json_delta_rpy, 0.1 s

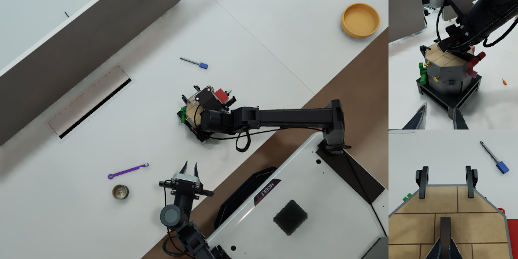R 408 -20 177, 65 -5 -76, -7 -100 0, 9. L 294 156 225, 57 -79 -21, -81 -58 -1, 27. Camera 204 200 1200, 17 -13 -98, -69 -73 -2

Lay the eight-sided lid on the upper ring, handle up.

{"right": {"position": {"x": -0.5, "y": -0.9, "z": 0.5}, "rotation": {"roll": -0.5, "pitch": 0.7, "yaw": 0.1}, "grip": 0.00}, "left": {"grip": 0.32}}
